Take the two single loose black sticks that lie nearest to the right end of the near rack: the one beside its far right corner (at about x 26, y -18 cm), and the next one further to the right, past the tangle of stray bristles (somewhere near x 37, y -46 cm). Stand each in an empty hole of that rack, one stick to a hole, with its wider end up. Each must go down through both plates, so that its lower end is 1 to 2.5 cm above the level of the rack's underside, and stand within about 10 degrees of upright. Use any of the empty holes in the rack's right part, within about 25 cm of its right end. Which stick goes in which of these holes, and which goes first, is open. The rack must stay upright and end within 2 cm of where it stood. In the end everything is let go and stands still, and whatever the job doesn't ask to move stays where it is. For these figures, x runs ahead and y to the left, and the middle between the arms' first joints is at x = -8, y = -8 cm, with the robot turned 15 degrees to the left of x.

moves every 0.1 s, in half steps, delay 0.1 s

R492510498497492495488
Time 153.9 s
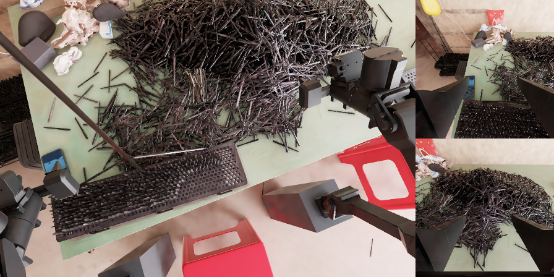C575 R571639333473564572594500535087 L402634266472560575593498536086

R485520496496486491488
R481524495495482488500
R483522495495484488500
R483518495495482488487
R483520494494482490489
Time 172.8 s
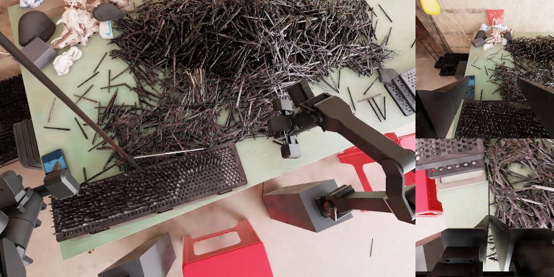C575 R551690303458590495491501600001 L402634266472560575593498536086

R506472502499510502500
R506470502499510502500
R506470502500510500500
R505468503502510501500
R503474503501508502500
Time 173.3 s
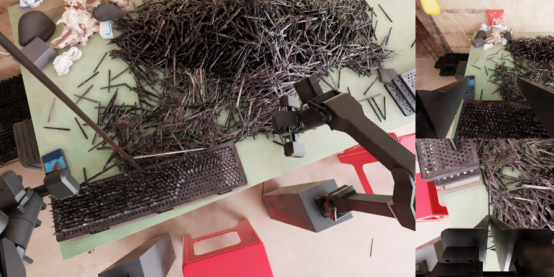C575 R552683304457590498499501600001 L402634266472560575593498536086

R504476501499508502500
R506474502500510500500
R505470503500512500500
R505470503500512500500
R506472502499510502500
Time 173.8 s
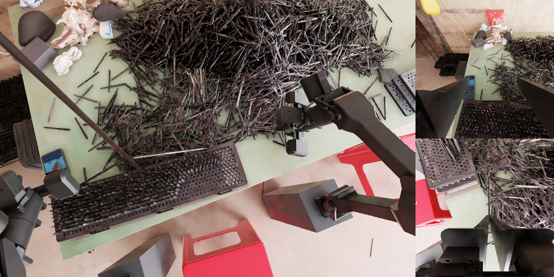C575 R553677305456590502507501600001 L402634266472560575593498536086

R506468502501510502500
R506470502499510502500
R504474501500508500500
R504486501
hold
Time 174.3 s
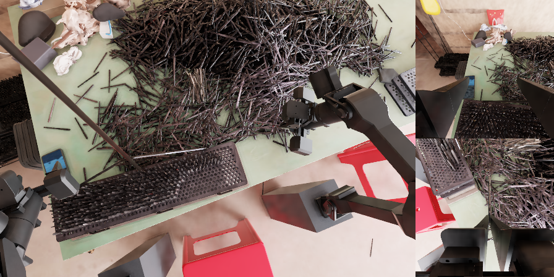C575 R554670305455589506515501599001 L402634266472560575593498536086

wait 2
R500502500500498500500
R496502499504494499500
R492502498511488499500
R486502496515478498500
R483504495519470497500
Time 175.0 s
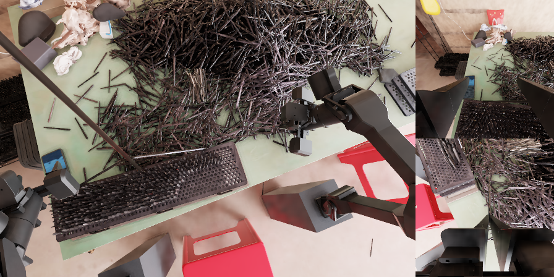C575 R553670305456589507510497599001 L402634266472560575593498536086

R479504494526464496500
R475506492530460495500
R471504490532456496500
R468502489536450495500
R466502487541446494500
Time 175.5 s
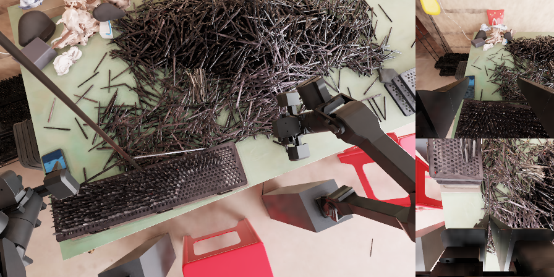C575 R547671302455588513476474594001 L402634266472560575593498536086

R465502485543444493500
R461502482545442493500
R458498479547440494500
R460496477550440492500
R460494473551438493500
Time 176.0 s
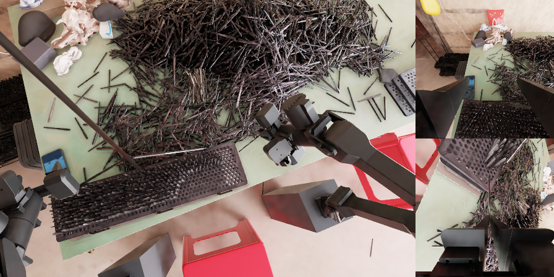C575 R538671297451584523435447554001 L402634266472560575593498536086

R458492470551440493500
R459492469553440493500
R460490465553442493500
R462488463553444493500
R465486460553446495500
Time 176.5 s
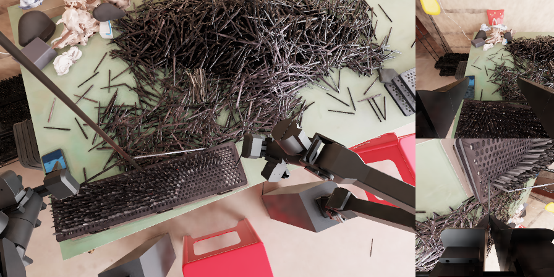C575 R527670289441575531420442488001 L402634266472560575593498536086

R467486460553450495500
R471486459552452497500
R474484458550456497500
R478486459548460498500
R480486460546462499500
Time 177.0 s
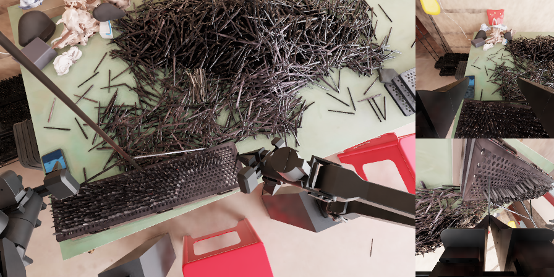C575 R520666278429562533435462434001 L402634266472560575593498536086

R485486463544466499500
R487486463539470500500
R488488468535476499500
R491488471531480500500
R494492476527482501500
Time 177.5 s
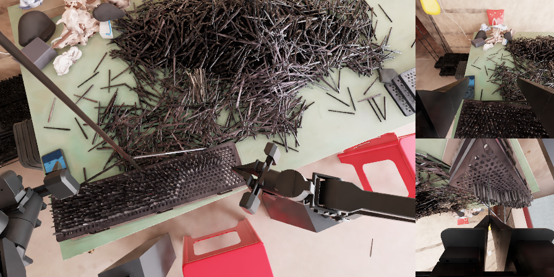C575 R517663270421551533456489411001 L402634266472560575593498536086

R495494480520486501500
R497496487515490500500
R498494491508494500500
hold
hold
